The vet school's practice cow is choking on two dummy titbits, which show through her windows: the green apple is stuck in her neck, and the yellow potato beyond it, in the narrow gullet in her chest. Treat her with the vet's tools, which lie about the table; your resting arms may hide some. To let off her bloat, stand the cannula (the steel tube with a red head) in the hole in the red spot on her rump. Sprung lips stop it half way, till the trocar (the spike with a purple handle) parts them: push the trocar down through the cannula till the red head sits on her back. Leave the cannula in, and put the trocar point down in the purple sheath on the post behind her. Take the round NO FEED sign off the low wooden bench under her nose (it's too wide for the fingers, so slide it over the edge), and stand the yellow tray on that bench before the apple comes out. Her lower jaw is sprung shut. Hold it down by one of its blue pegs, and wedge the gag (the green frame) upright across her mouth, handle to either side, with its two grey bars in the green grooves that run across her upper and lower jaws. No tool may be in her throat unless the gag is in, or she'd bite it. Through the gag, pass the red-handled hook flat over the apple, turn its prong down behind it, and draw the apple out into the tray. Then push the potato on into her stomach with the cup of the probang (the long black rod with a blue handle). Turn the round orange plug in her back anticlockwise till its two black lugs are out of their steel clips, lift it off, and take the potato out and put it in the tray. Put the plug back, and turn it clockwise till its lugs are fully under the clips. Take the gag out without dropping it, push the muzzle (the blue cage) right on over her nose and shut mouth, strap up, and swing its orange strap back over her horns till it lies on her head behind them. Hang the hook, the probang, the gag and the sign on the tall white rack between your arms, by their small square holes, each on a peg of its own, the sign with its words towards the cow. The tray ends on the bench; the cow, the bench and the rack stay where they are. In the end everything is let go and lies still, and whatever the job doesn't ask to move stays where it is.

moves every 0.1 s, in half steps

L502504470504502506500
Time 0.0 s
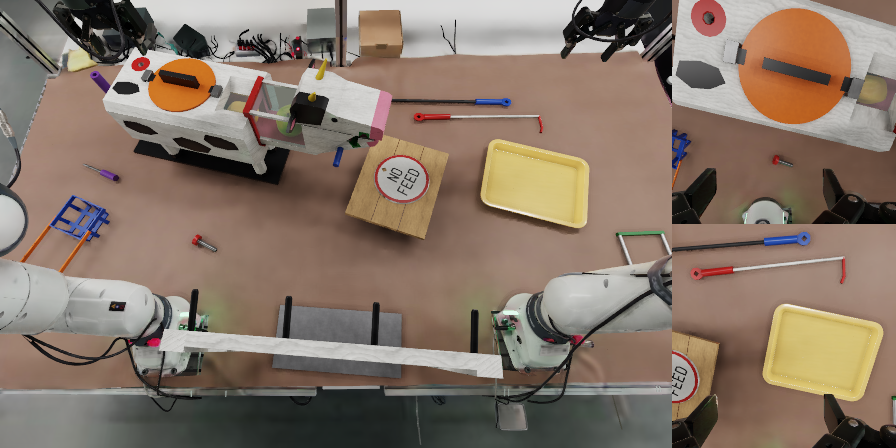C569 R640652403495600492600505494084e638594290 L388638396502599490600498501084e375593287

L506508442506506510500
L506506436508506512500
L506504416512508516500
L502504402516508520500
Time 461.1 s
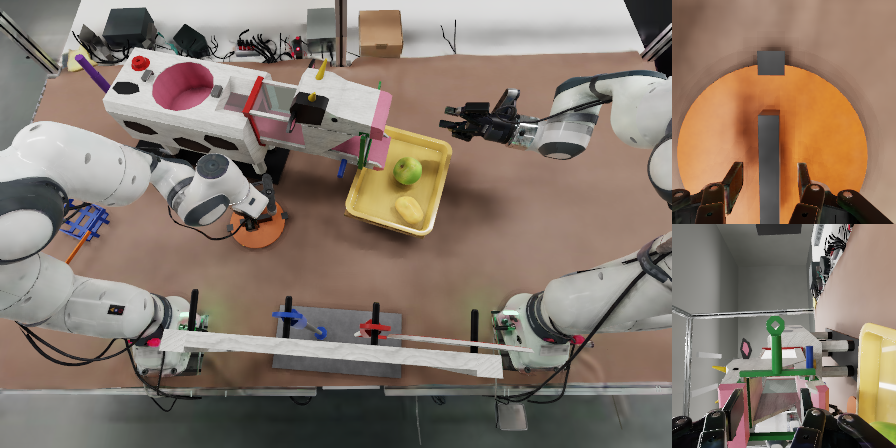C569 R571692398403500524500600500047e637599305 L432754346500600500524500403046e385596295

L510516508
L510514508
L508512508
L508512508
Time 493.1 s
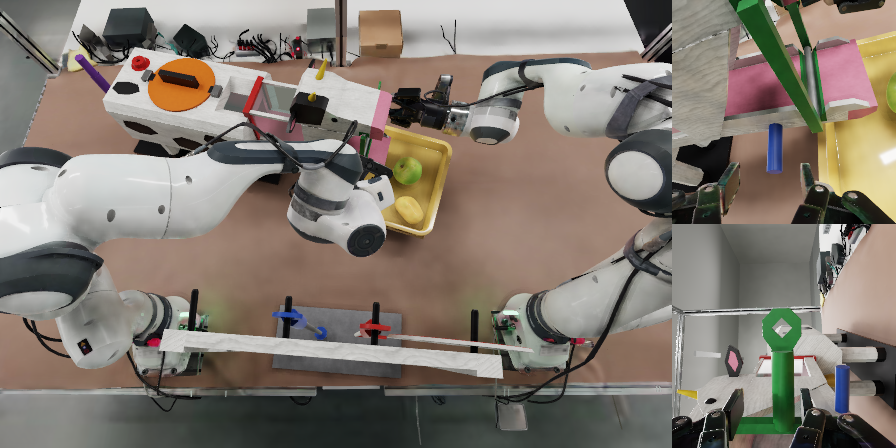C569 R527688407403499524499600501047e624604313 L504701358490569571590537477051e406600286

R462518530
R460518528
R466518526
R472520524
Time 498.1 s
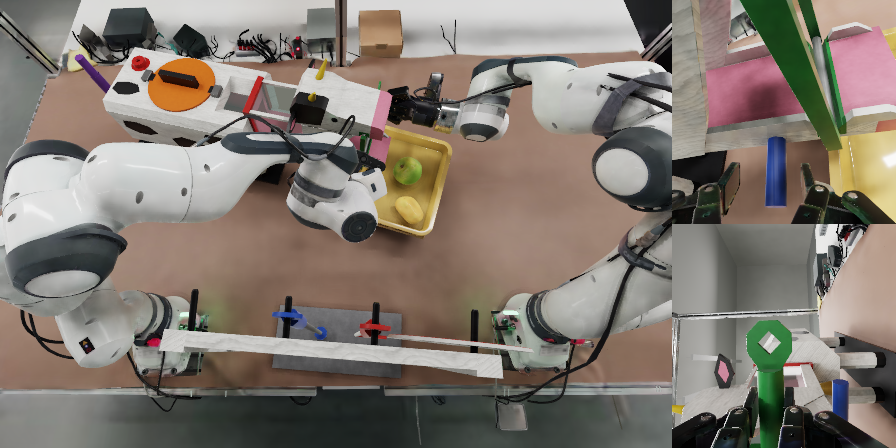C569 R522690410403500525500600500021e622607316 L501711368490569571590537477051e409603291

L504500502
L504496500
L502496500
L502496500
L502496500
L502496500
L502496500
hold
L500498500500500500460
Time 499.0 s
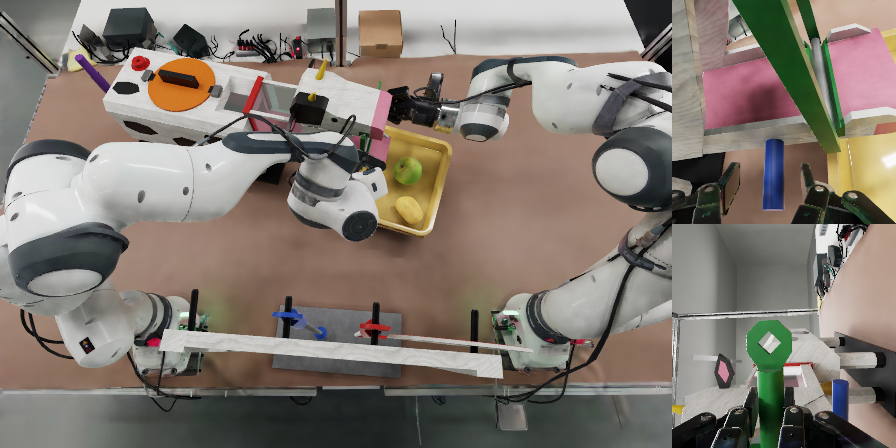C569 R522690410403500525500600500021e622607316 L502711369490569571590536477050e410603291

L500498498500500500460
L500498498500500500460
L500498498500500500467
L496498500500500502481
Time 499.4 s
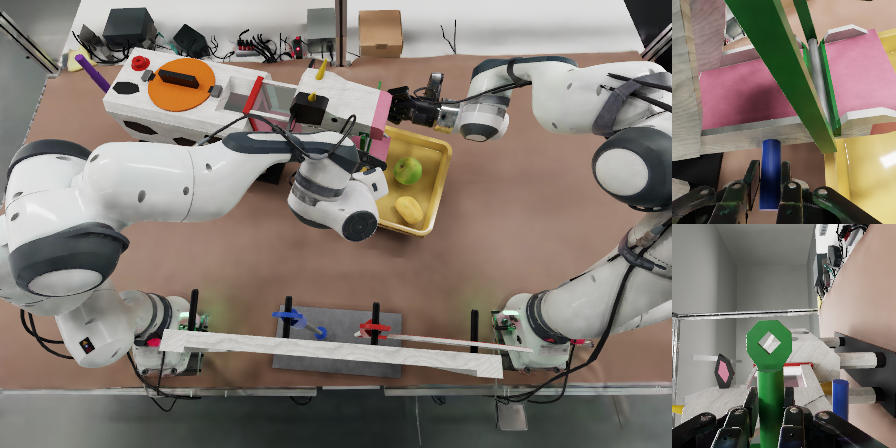C569 R522690410403500525500600500021e622607316 L503711369491570571590536476018e410603291

L494498500500500502482
L494498500500500502482
L494498500500500502482
L494498500
L494498500
L494498500
L494498500
L490516502502500510490
L488534502504500516490
L482552504506500524490
L476568504508500528490
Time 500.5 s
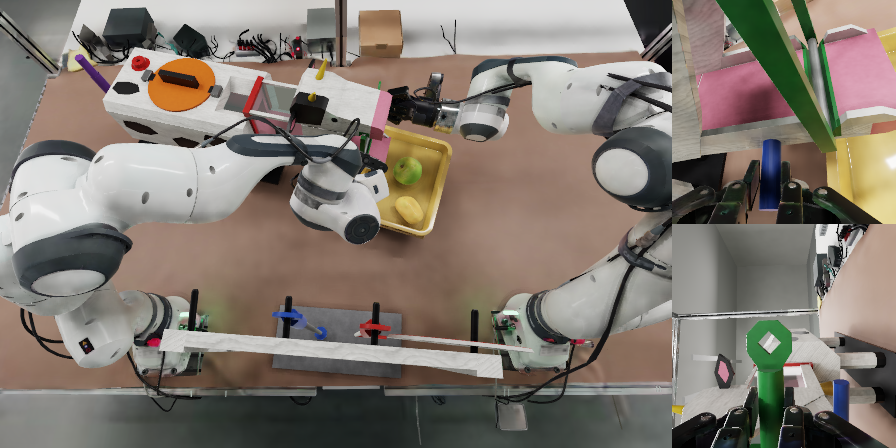C569 R522690410403500525500600500021e622607316 L502711369489567573589540477018e411604291

L476570504504498526490
L472578506502498526490
L470582506498498524490
L468586506496498524490
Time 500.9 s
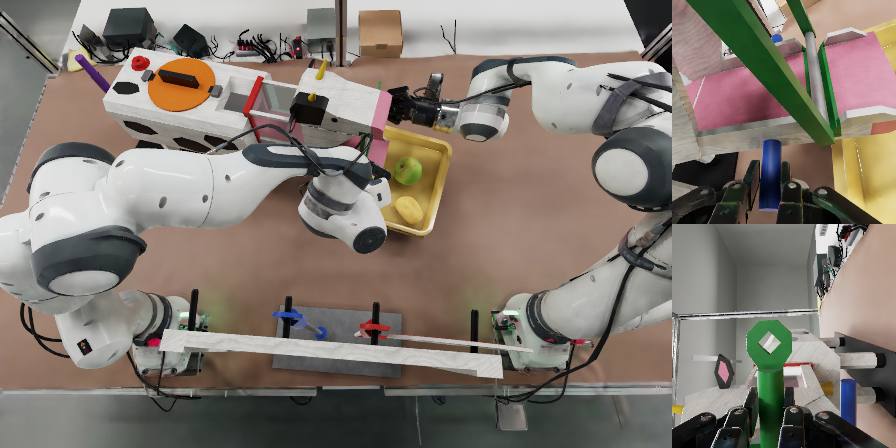C569 R522690410403500525500600500021e622607316 L502713369484562577585548479018e415606292

L466590506496496522490
L466586506494496518490
L464586506494496518490
L464588506492496518490
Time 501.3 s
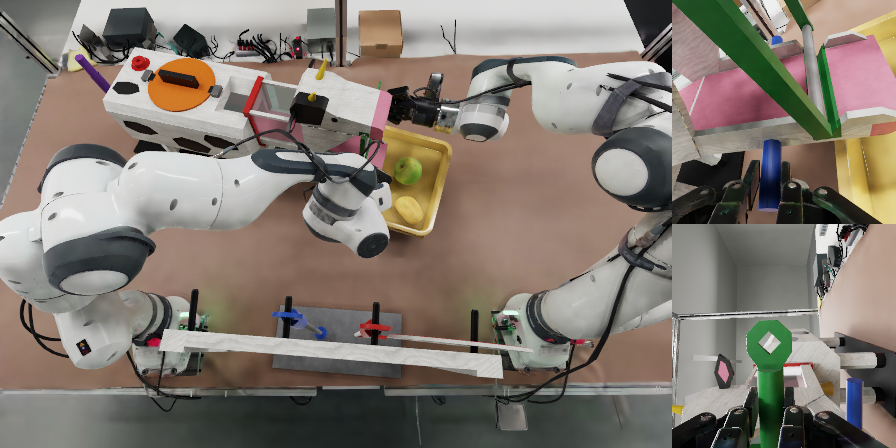C569 R522690410403500525500600500021e622607316 L501715369481559578583553480018e417608292

L462590508492494520490
L458592508492494520490
L458592508492494520490
L460588508492494516490
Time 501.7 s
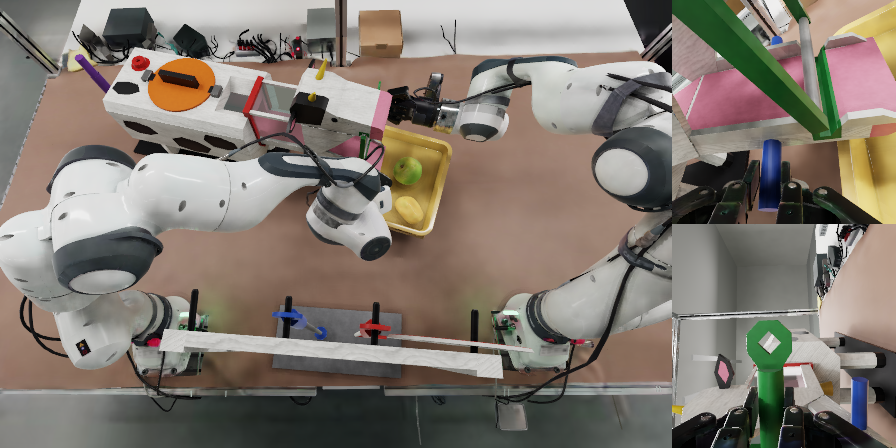C569 R522690410403500525500600500021e622607316 L501716369479557579580556480018e419609293

L462584506490494514490
L464582506490494512490
L464578506488494510490
L466576506488494510490
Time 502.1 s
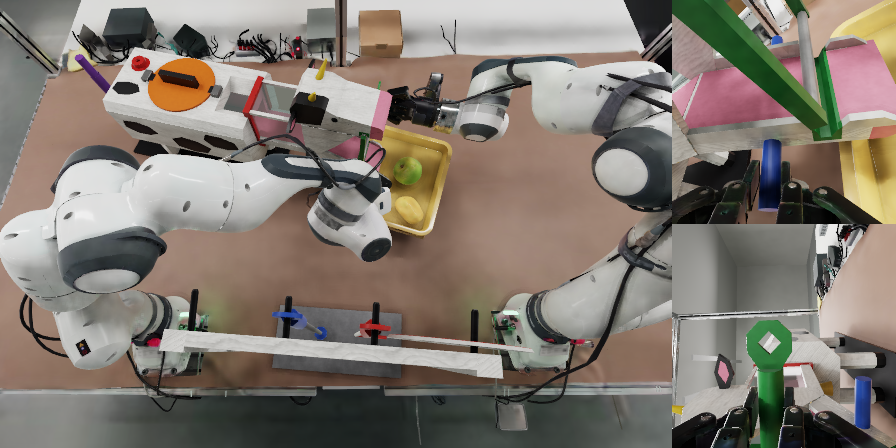C569 R522690410403500525500600500021e622607316 L500717369478557579579558481018e420610293

L466576506488494510490
L466574506490494510490
L468574506490494508490
L468574506490494508490
L468572506490494508490
L468572506490494508490
R500508500 L468572506490494508490
R500514500 L468572506490494508490
R500514500 L468572506490494508490
R502520500 L468572506490494508490
R502526500 L468572506490494508490
R502526500 L468572506490494508490
R504532500 L468572506490494508490
R508528500 L468572506490494508490
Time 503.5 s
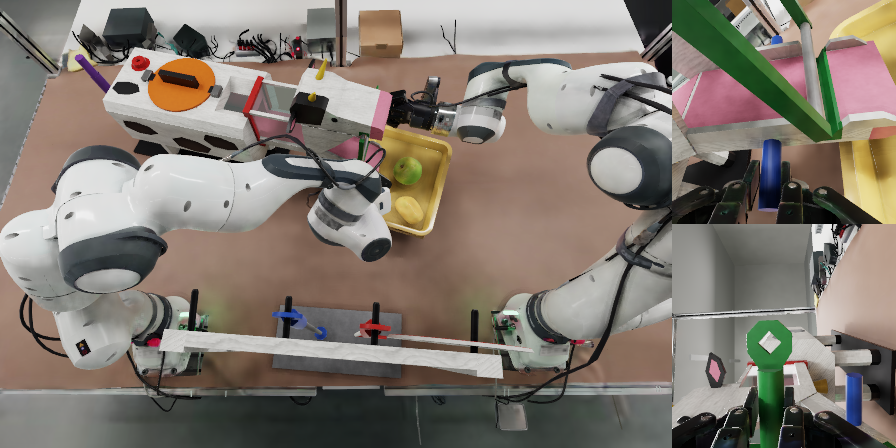C569 R520694410403501524501600499021e621608317 L500718369477557579579558481018e420610293

R514516504 L468572506490494508490
R516504506 L468572506490494508490
R518494506 L468572506490494508490
R518490506 L468572506490494508490
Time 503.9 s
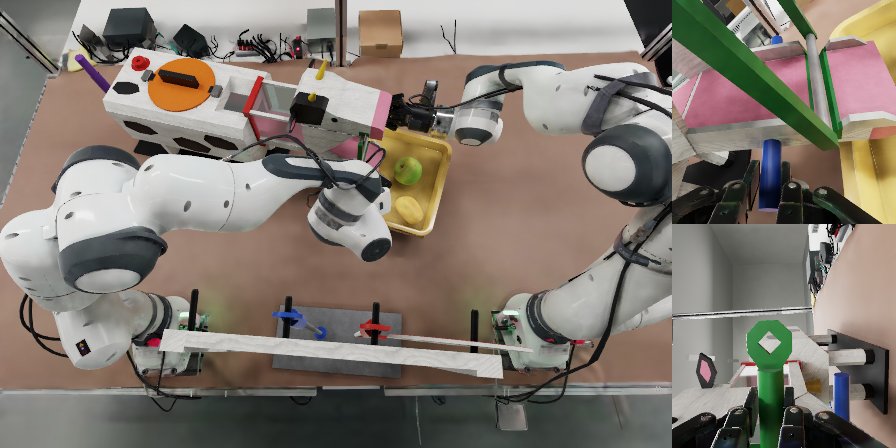C569 R520697410403502524501600498021e620609319 L500718369477557579579558481018e420610293

R518490506 L468572506490494508490
R518490504 L468572506490494508490
R518490504 L468572506490494508490
R518492504 L468572506490494508490
R518492504 L468572506490494508490
R518492504 L468572506490494508490
R518492504 L468572506490494508490
R518492504 L468572506490494508490
R518492502 L468572506490494508490
R514490500 L468572506490494508490
R512492498 L468572506490494508490
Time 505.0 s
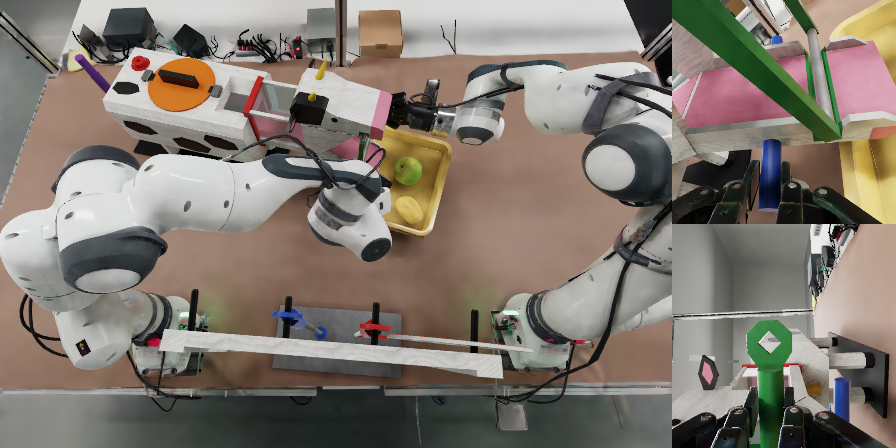C569 R521696411403501525501600500021e621609319 L500718369477557579579558481018e420610293

R508492496 L468572506490494508490
R508492496 L468572506490494508490
R508492496 L468572506490494508490
R508492496 L468572506490494508490
R508492496 L468572506490494508490
R508494496 L468572506490494508490
R506496494 L468572506490494508490
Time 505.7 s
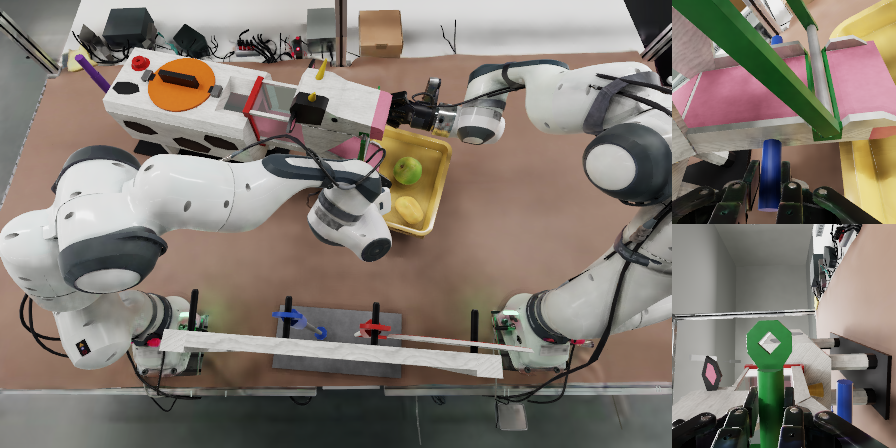C569 R522696411403500525500600500021e621609319 L500718369477557579579558481018e420610293

R504498492 L468572506490494508490
R502500490 L468572506490494508490
R500498492 L468572506490494508490
R500496494 L468572506490494508490
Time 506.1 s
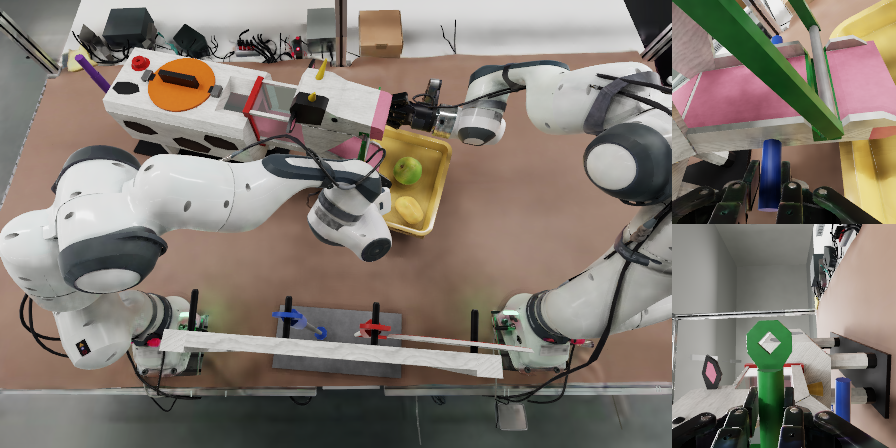C569 R522696411403500525500600500021e621609319 L500718369477557579579558481018e420610293

R500496496 L468572506490494508490
R500496498 L468572506490494508490
R500496498 L468572506490494508490
R524494492 L468572506490494508490
R546494486 L468572506490494508490
R570494478 L468572506490494508490
R584494470 L468572506490494508490
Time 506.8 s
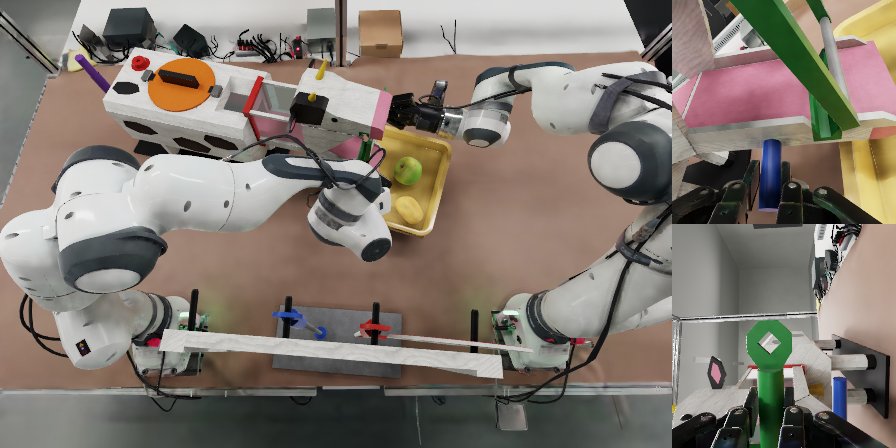C569 R528696411404498526498600500021e623608319 L500718369477557579579558481018e420610293

R592494464 L468572506490494508490
R592494458500494496490 L468572506490494508490
R590492456500494494490 L468572506490494508490
R588494456500494494490 L468572506490494508490
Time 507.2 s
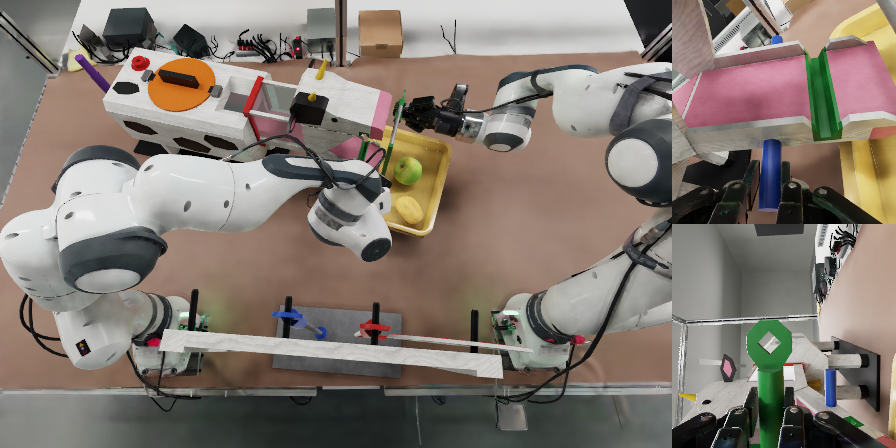C569 R541696408404498528498600500021e628606316 L500718369477557579579558481018e420610293

R586494454500494494490 L468572506490494508490
R586494454500492496490 L468572506490494508490
R580494458500492496490 L468572506490494508490
R574494462500494496490 L468572506490494508490
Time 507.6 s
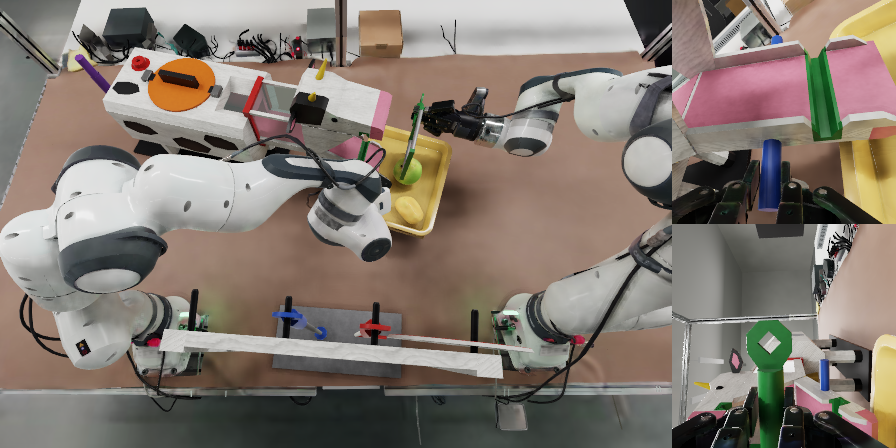C569 R552696404404498527498600500021e631603313 L500718369477557579579558481018e420610293

R548496468500494494490 L476564504486494498490
R526496474500494494490 L482554502484494488490
R508494476500492494490 L492540498480494474490
R500494480500492494490 L502526496476496460490
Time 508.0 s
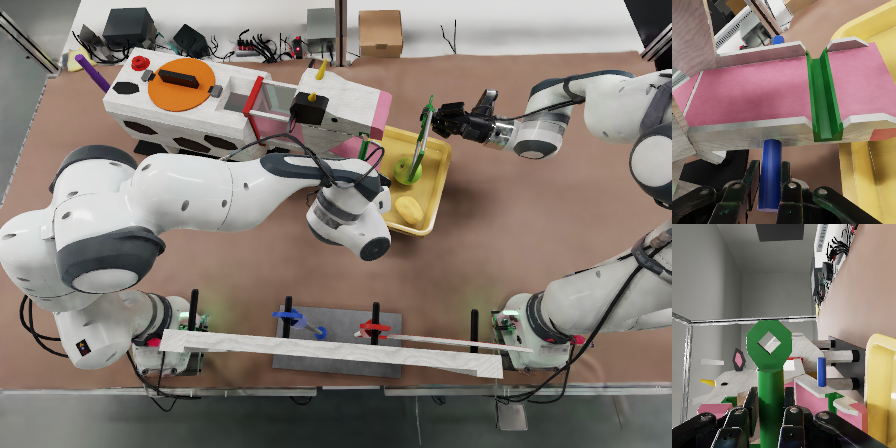C569 R559695403404498528498600500021e633602311 L500717369479558579582554481018e418609293

R500496482500492494490 L508512494472498450490
R500498482500492494490 L512498494470500446490
R500498482498492494490 L512488492472502444490
R500498482498492494490 L512478492474502444490
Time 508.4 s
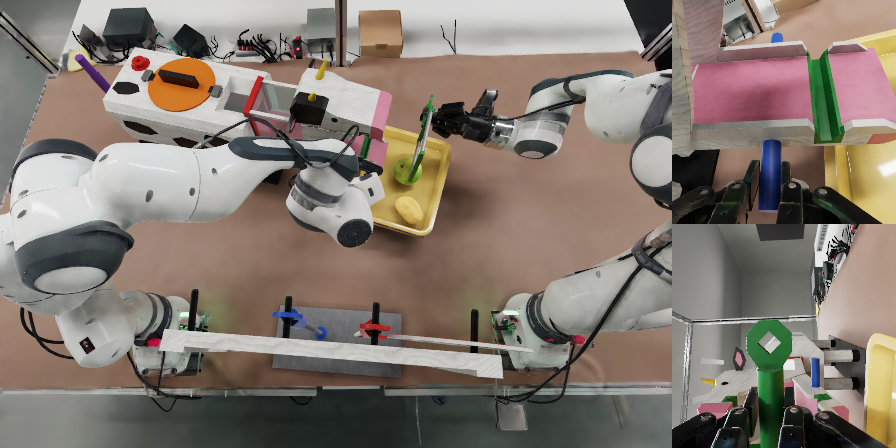C569 R558695403404498528498600501021e633602311 L502714369493567574591534478018e411604292

R500498482498492496490 L510468494476502446490
R500498484498492496490 L506458494478502446490
R500498484498492496490 L502450496480500448490
R500498484498492494490 L496446496482500452490
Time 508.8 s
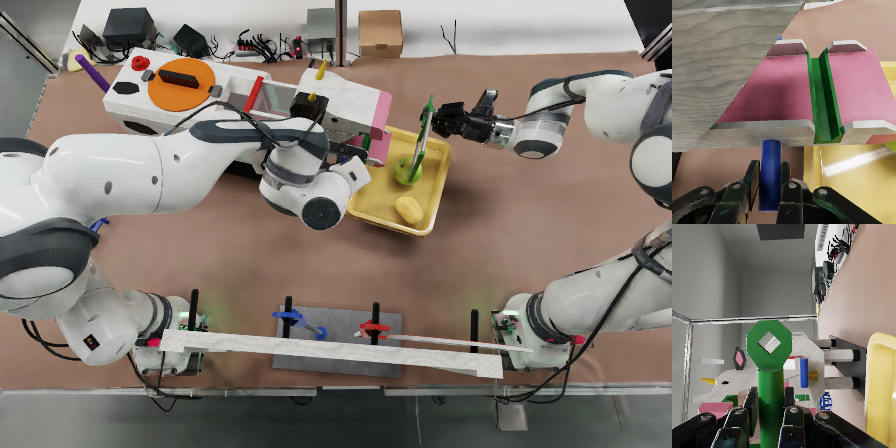C569 R558695403404498528498600501021e633602311 L503708369514574566597503476018e401598289

R502498484498492494490 L494456498488500466490
R502498484498492494490 L490456500492502472490
R502498484498494494490 L486458500496502476490
R502498486498494494490 L486464500498502482490
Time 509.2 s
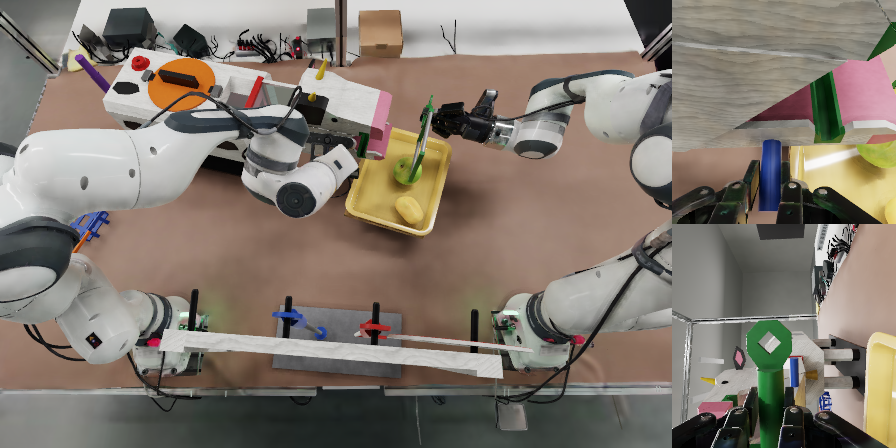C569 R558695402404498527498600501021e633602311 L503704369525575562596488476018e396596288

R502498486498494494490 L482462502498502484490
R502498486498494494490 L482462502500502488490
R502498486498494494490 L480462502500502488490
R502498486498494494490 L480466502502502492490
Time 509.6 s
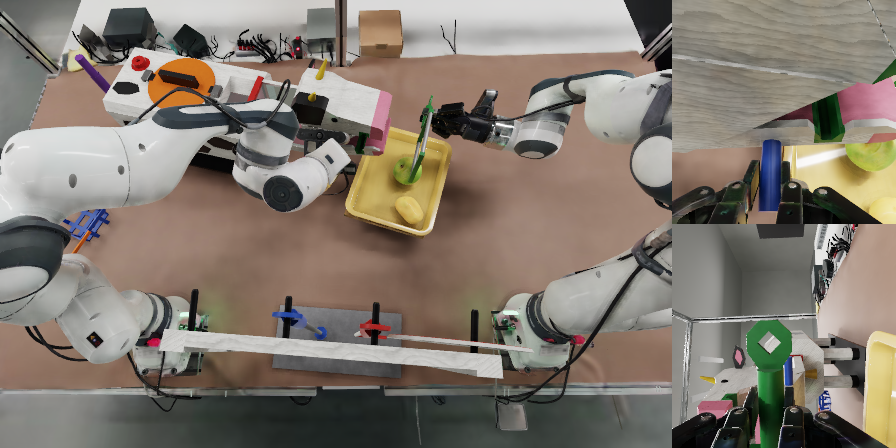C569 R558695402404498527498600501021e633602311 L503701369531574559595479477018e393595286

R502498488498494496490 L480464502502502492490
R502498492 L478464502502500492490
L478464502502500490490
L478466502502500490490
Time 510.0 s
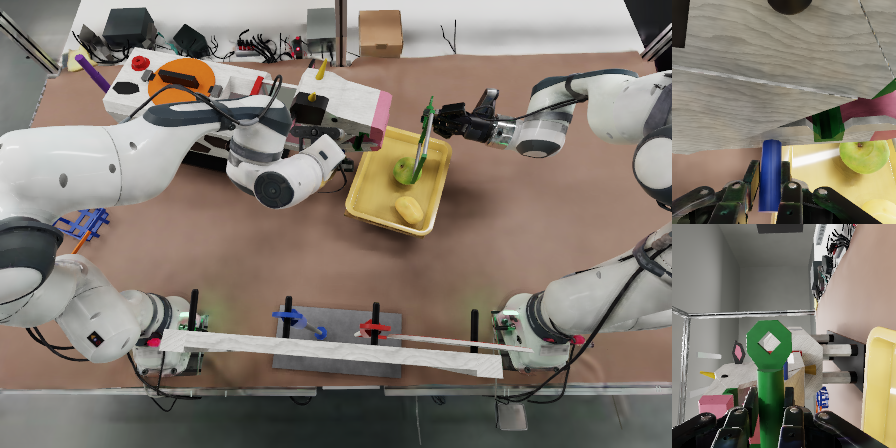C569 R559695401403499525499600501021e633601310 L502699369535573559594474477018e391595286

L480472502504502494490
L482476502
L484480500
L484484500
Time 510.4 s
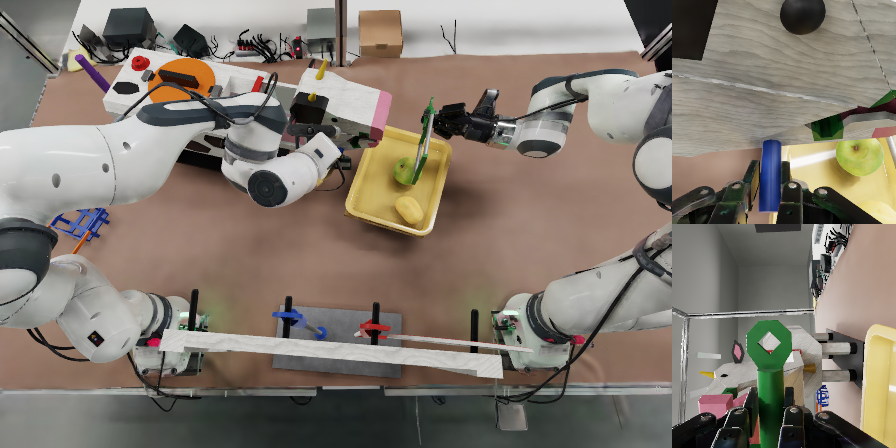C569 R559695400403499525499600500021e633601310 L502697369536572559593472477018e390594285

L486486500
L486488500
L488488498
L488490498
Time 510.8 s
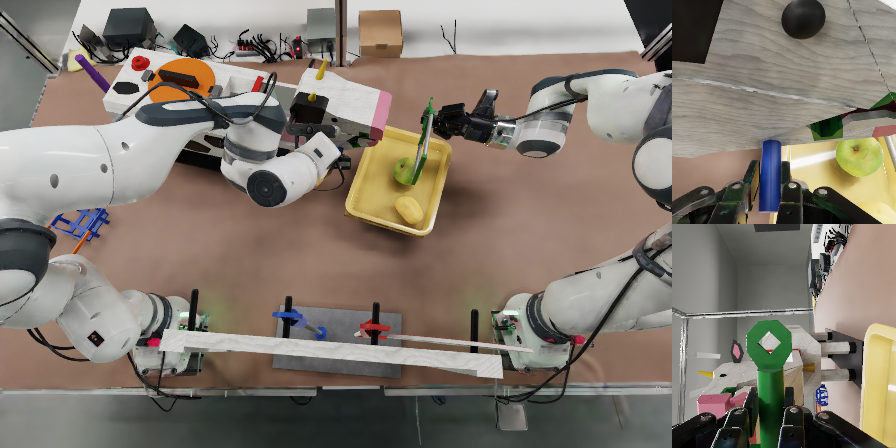C569 R558695400403500524500600500021e633601310 L501697369536572559593472477018e390594285

L488490498
L488490498
R494484476506494502490 L488490498502502500533
R488470450512488504490 L488490498502502500533
R488468450514490506490 L488490498502502500533
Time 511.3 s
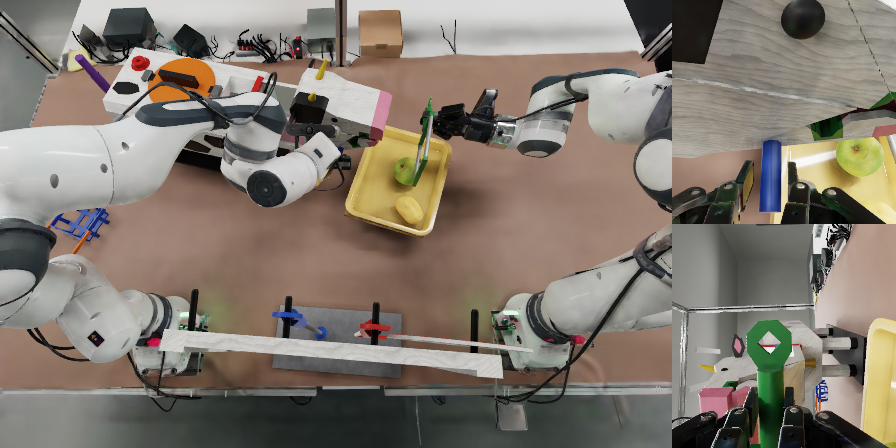C569 R558693398402499521499600501021e633601308 L501697369536572559593472477034e390594284

R488460434518488508490 L482476488502500500523
R486456424520486508490 L474462476502500500511
R484450412522482510490 L468450464
R490460430518486508490 L466456464
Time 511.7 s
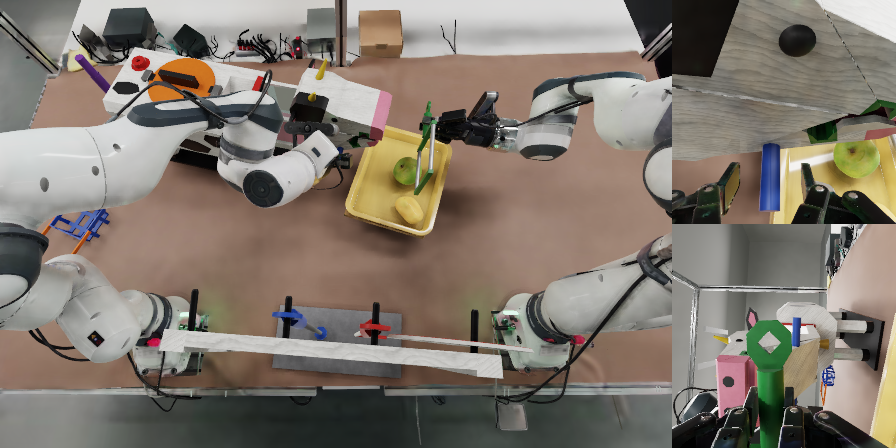C569 R555688388401495513496600508021e633599304 L501693369537571560593472476051e388594282

R488458428520486508490 L458456452
R486456424522486510490 L452456444498498504500
R484450414524484510490 L448454438496496504500
R486460430520488508490 L454464446498496504500
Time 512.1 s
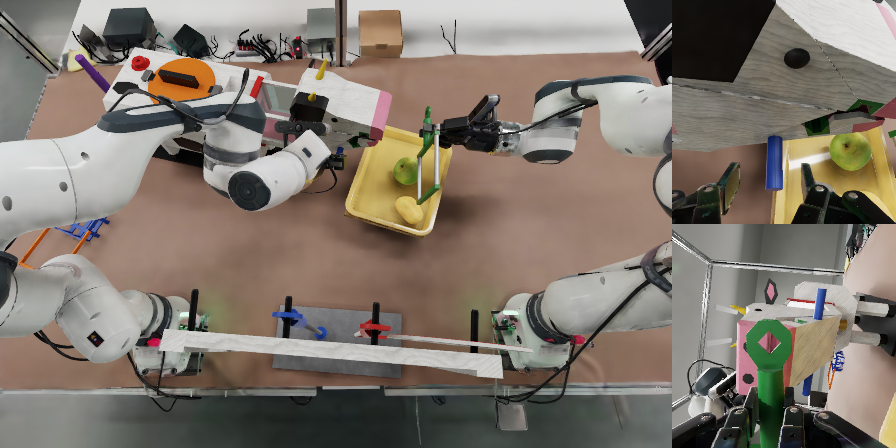C569 R553682378401490505491598516021e634597299 L497687364537571560593472476051e382592276

R484458428520486508490 L436474450496492508500
R482454424524486510490 L418486454494490512500
R478448416526482512490 L404492452492488514500
R484460434520486510490 L418494460494490512500
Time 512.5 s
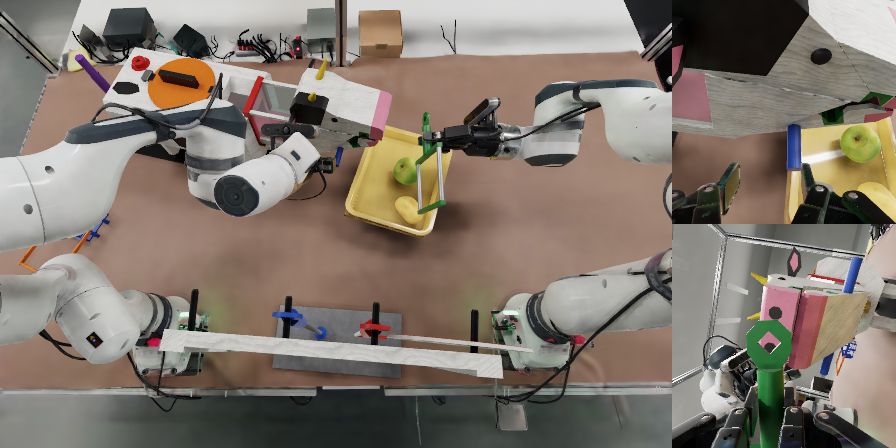C569 R550676368401487495486596524021e634595294 L489685360532573560595475480051e375591269

R480458432522486508490 L410502462492488512500
R478456430524484508490 L402510466490486514500
R472450420528482510490 L392518468488484516500
R478460436524486508490 L412514470490488512500
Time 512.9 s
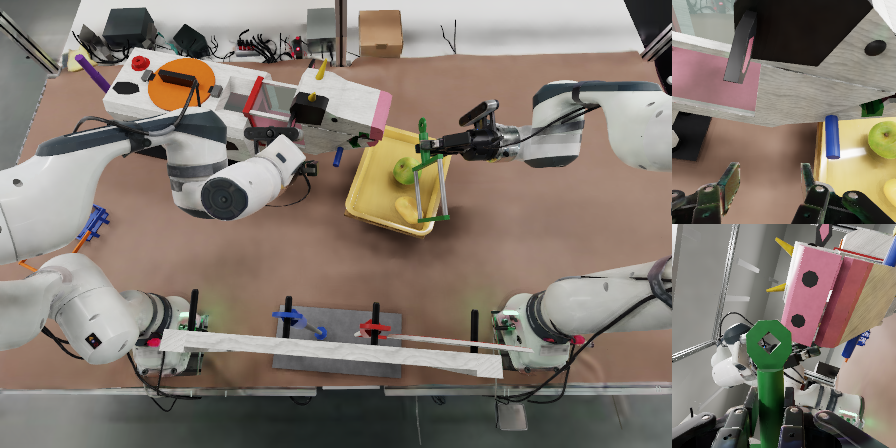C569 R548671359402485487482594530021e633594289 L479686358525576560597480486051e370591264

R474460436524486508490 L408514472488488510500
R472460436526484508490 L404514472486486512500
R466458432528482508490 L392518472484482512500
R472466446524486508490 L412512472486486510500
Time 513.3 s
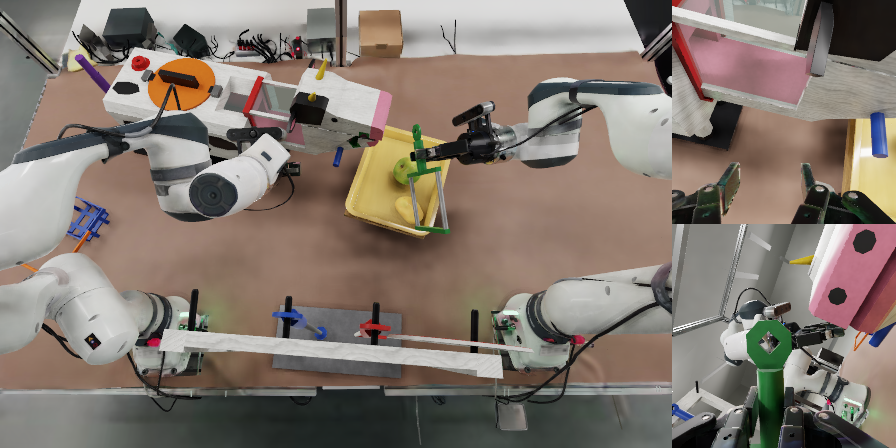C569 R542665349404486476477589539021e633593284 L465688358515580558599485495051e364592260

R466464448526486508490 L410510472486486508500
R462462450528484508490 L404510474484484508500
R456458446530482510490 L394512476480482508500
R464462460524486508490 L414510476482486506500
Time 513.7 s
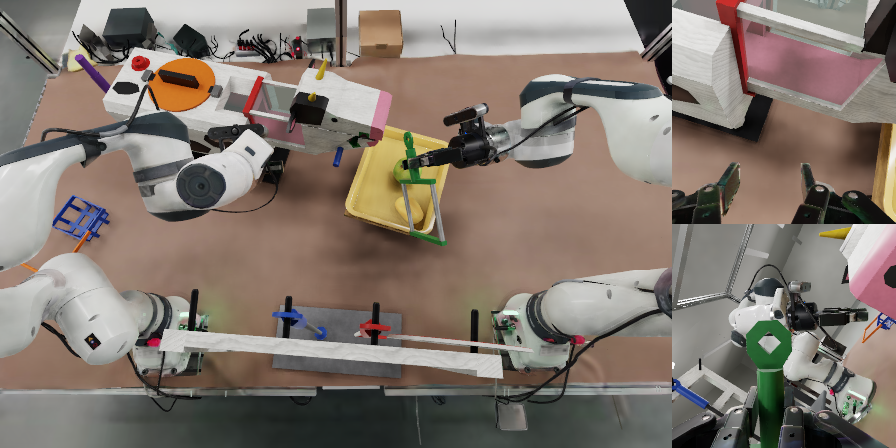C569 R537661341407487467472584546021e632592280 L453689358506584554599489505051e359593257

R456458464526484510490 L412508476482484504500
R450456468528484510490 L410510476480482504500
R440452466532482510490 L400510478478480504500
R450460474526486510490 L418508478480486502500
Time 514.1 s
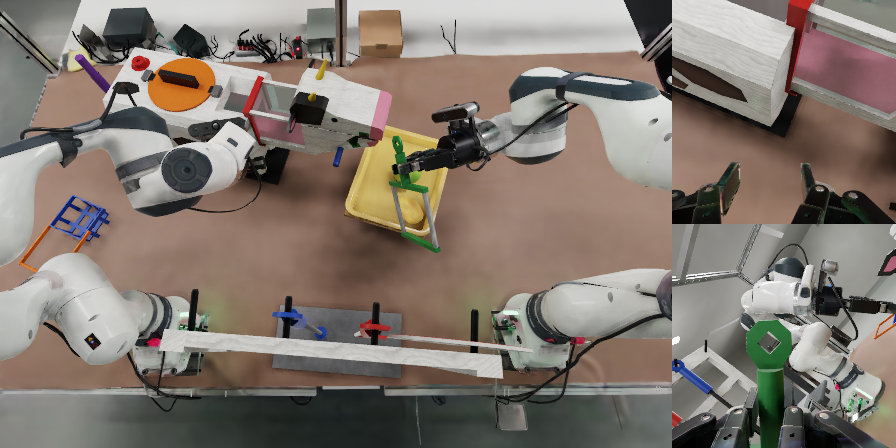C569 R530656335410488458465578553021e631592277 L441690359499587549599493516051e354595254

R444460478526486510490 L416508480480484500500
R440458482528486510490 L410508480480482500500
R430454480530484512490 L398510482476478500500
R440462488526486510490 L418508482480484498500
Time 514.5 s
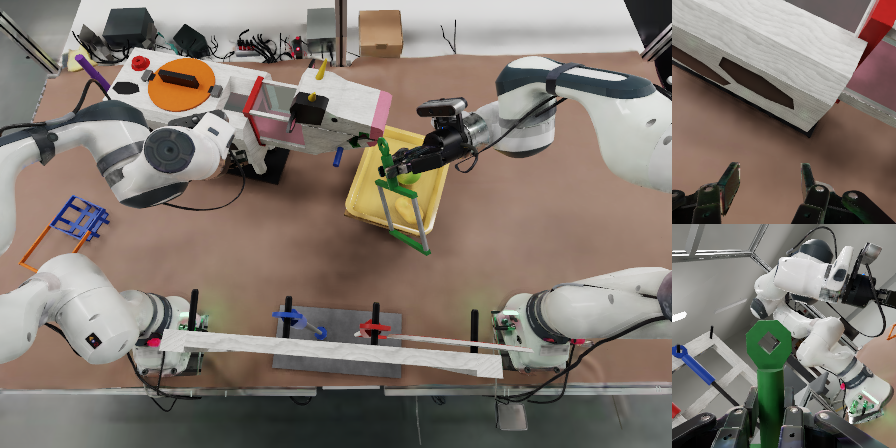C569 R522650330414491450459570559021e630592276 L428691360493590542596495526051e351596252

R434460488526486512490 L418508482480484496500
R432458490526486514490 L414508480478482496500
R422454488526484516490 L404510480476478496500
R434464496520486514490 L424508478480484496500
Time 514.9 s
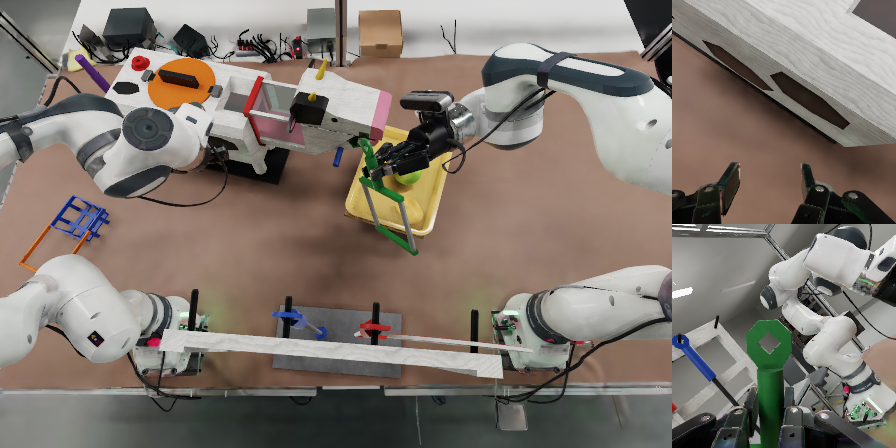C569 R514643325417494444453561563021e629592276 L415692362489593535593497537051e349597250

R430464496518486516490 L426508480480484494500
R428462498518484520490 L424510478480482492500
R420458498520482522490 L414512480478480492500
R430466504516484520490 L432508480480484492500
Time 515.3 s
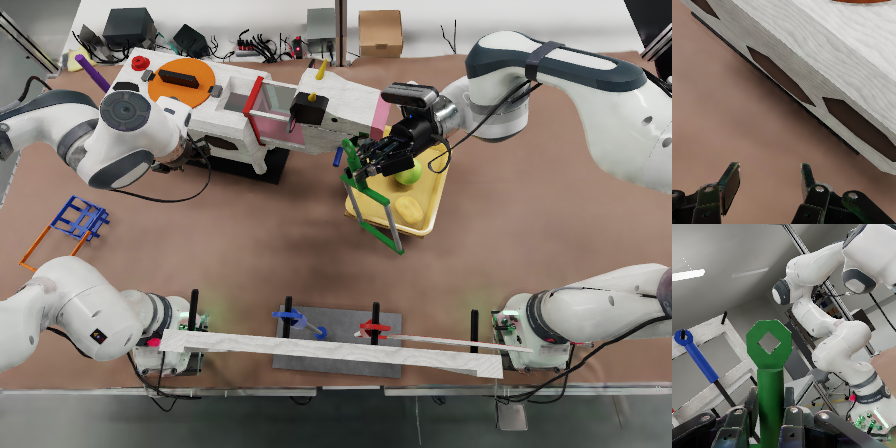C569 R505636321422495438445553565021e627592278 L403693363487595527588499547051e348598248

R428464502516482522490 L430508480480484490500
R426460500516480524490 L430510478480484490500
R420454496516478526490 L420510480480480490500
R432464502512482522490 L438506480482486490500
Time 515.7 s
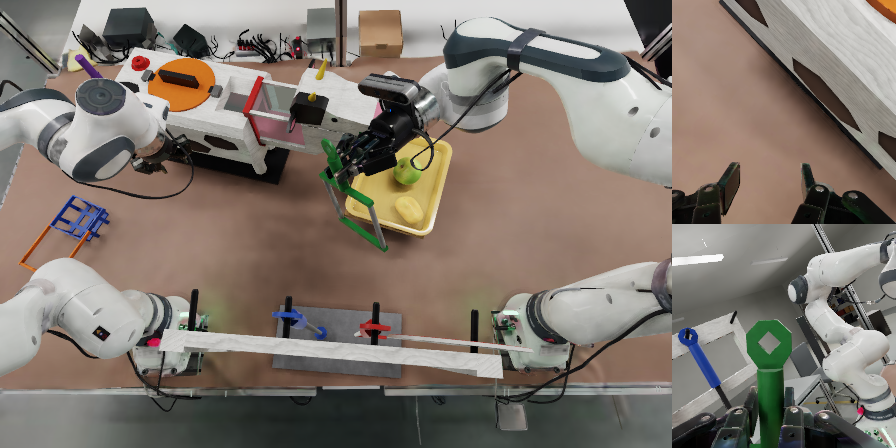C569 R497630318428495431436543564021e624593283 L390695364486597520583500556051e348598247

R436464500512480524490 L438508480482486490500
R440464500512478526490 L436510480482484488500
R438458496512476528490 L426514482482482488500
R448466500508480524490 L444510482484486490500
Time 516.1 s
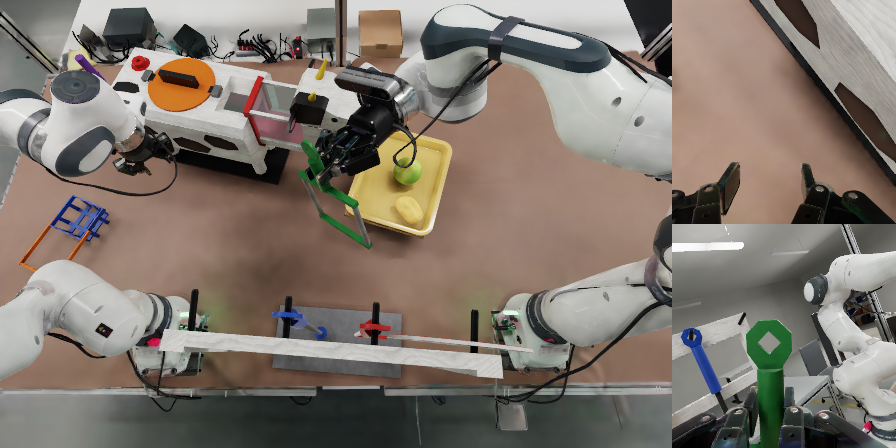C569 R490624314434496425428535561021e620595289 L378697364487598514577501563051e348599245

R454468498506476526490 L442514482484486490500
R460470498506474526490 L442518482484486490500
R462468494508470528490 L432522484482484490500
R466474502506476526490 L446520486484488490500
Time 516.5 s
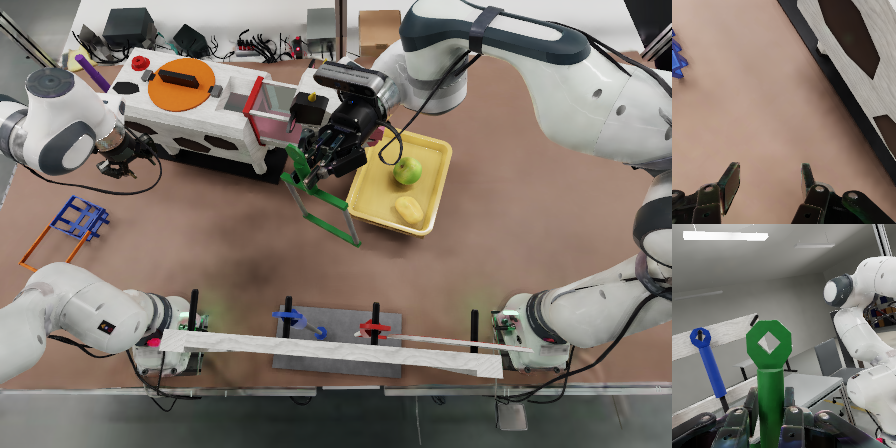C569 R485620310443495418420527554021e616598295 L367700363489599509572502570051e349599244

R468476500504474526490 L442524486484486490496
R472478498504472526490 L440528488484486490500
R472478494506468526490 L430532488484484490500
R476482500504474524490 L446526490486488492500
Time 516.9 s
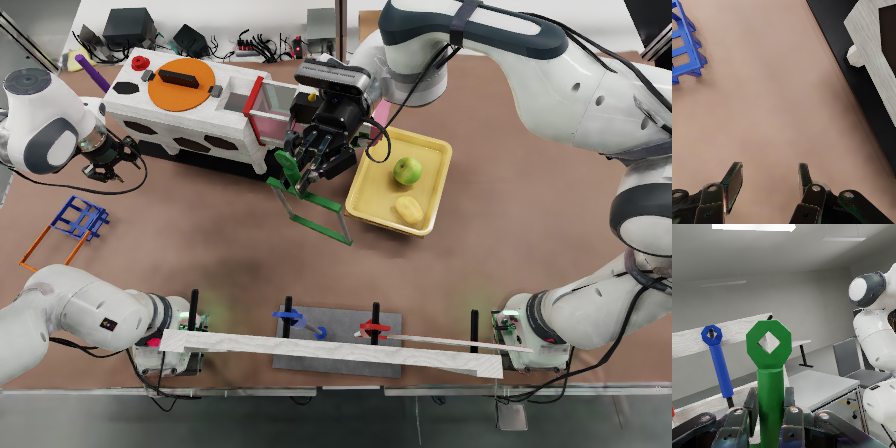C569 R482617306453496412413519545021e611602301 L356703362491600504565503576047e350598245

R472484496506474522490 L444528492488488492500
R472486490508472522490 L442530494488488492500
R470486482510468522490 L432536494488488490500
R472486490506474520490 L446530496490490492500e506488536
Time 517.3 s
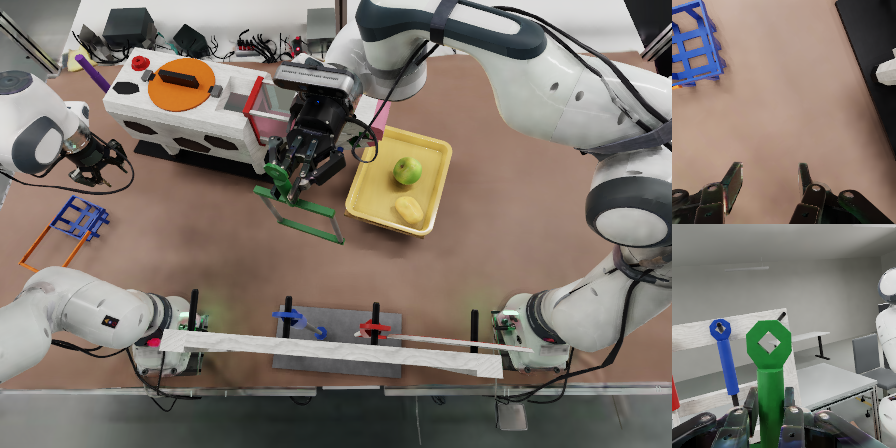C569 R479616301464501407407512535021e606606305 L345707361493600500560505580047e351597248

R460484482506478516490 L444532496492490492500
R452484474506482514490 L442534498492490492500
R444480462508482512490 L430538496492490492500
R450482472506486510490 L442532496494492494500
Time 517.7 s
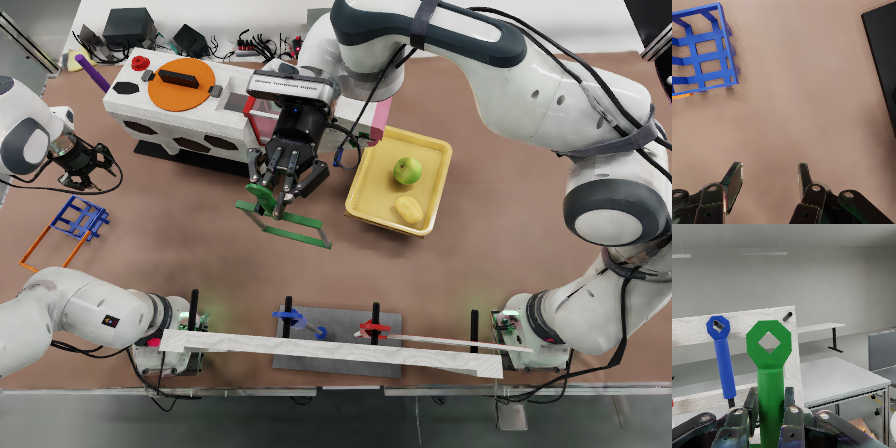C569 R474614293473507404404507528021e600610306 L335711360495600497554505584047e351596252

R444482472506492510490 L438532498494492494500
R440484474504494510490 L436534500496492494500
R436484470506496508490 L428538500496492494500
R448488480502496508490 L444532500496494494500
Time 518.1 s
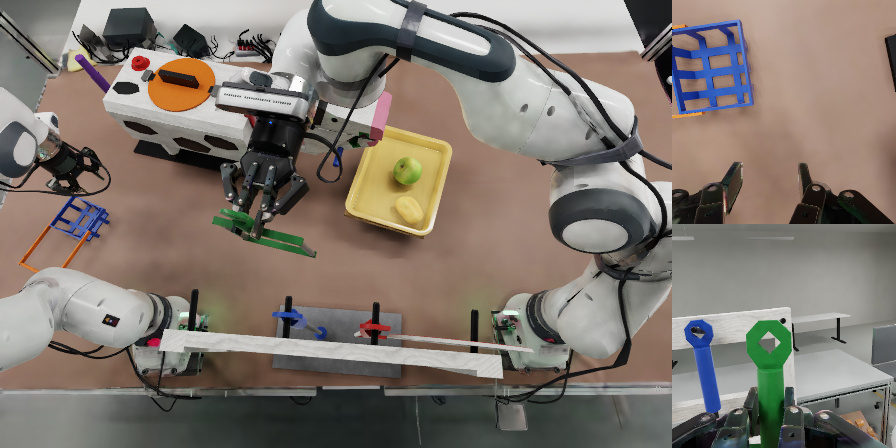C569 R468611284475513404403504526021e594613305 L323716359496600497550505587047e351595257

R452492478500496508490 L442532502496492494500
R456496478498496508490 L440532508498492494500
R456500472498496506490 L430536510500492494500
R462502482498498506490 L444532508500494494500
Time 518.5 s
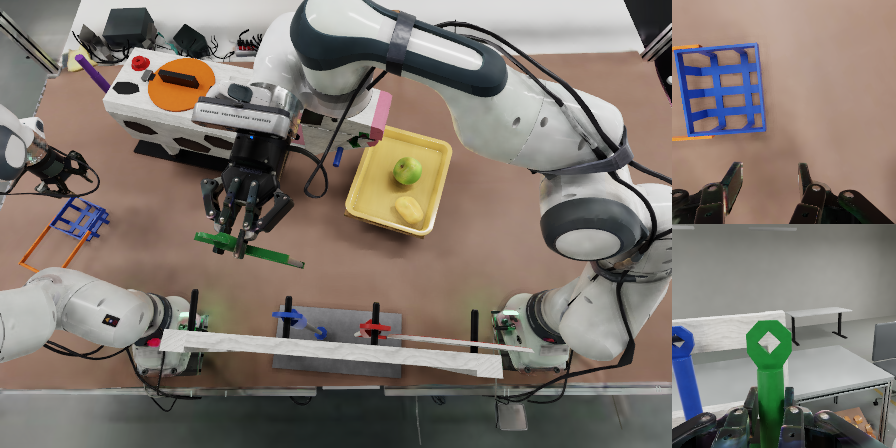C569 R463610277476517404403502525021e591614303 L312720359497600498546503589047e352594263

R470506478496498506490 L442536510500494494500
R476512476494498506490 L442538516500494494500e530494598
R482514480492498506490 L450536518500494496500
R486514492492500504490 L446538516498494498500
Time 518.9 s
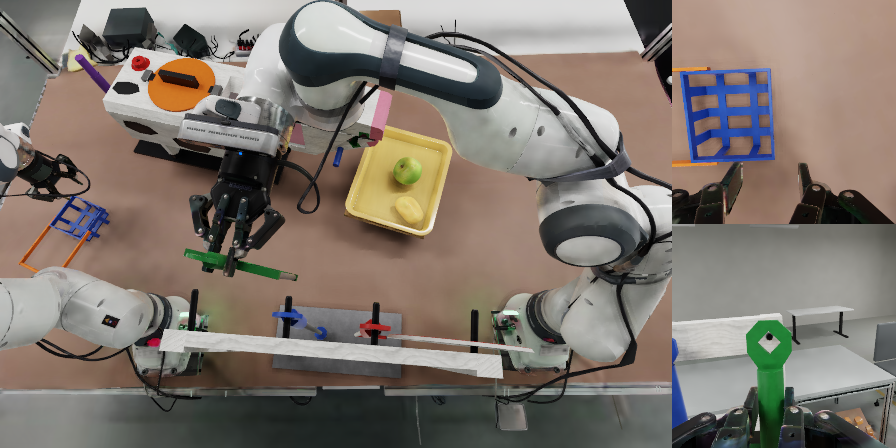C569 R461610272477517404403502524021e589614301 L303723360499600500542500591047e354593271

R488514502494500504490 L452540516
R492512510494500506490 L458538518498496500500
R494508514494500506490 L466530514
R494508514494500506490 L480530512
